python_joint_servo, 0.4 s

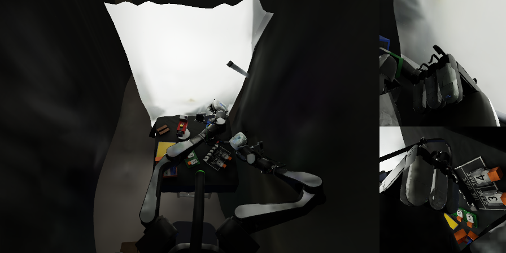R joints -35 -39 45 -127 -17 44, 424 -270 91, 0 1 -100, -92 -40 0, 97, tips 26 133 65, 32 7 74, 20 72 4, 37 72 -9, 51 70 -22. L joints 3 -129 123 74 44 9, 610 -102 165, 6 -3 -100, 95 -29 7, 6, tips 28 -88 78, 25 -55 80, 14 -73 20, 29 -74 7, 44 -78 -6. Camera -118 18 1182, 54 2 -84, 1 -100 -1
right.servo_j([-0.612, -0.674, 0.788, -2.217, -0.298, 0.772])
right.gripper.move(0.097)
right.move_thumb(0.026, 0.133, 0.065)
right.move_index(0.032, 0.007, 0.074)
right.move_middle(0.020, 0.072, 0.004)
right.move_ring(0.037, 0.072, -0.009)
right.move_little(0.051, 0.070, -0.022)
left.servo_j([0.048, -2.245, 2.147, 1.294, 0.776, 0.163])
left.gripper.move(0.006)
left.move_thumb(0.028, -0.088, 0.078)
left.move_index(0.025, -0.055, 0.080)
left.move_middle(0.014, -0.073, 0.020)
left.move_ring(0.029, -0.074, 0.007)
left.move_little(0.044, -0.078, -0.006)

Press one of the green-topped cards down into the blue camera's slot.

left.servo_j([0.070, -2.249, 2.157, 1.311, 0.763, 0.138])
left.gripper.move(0.000)
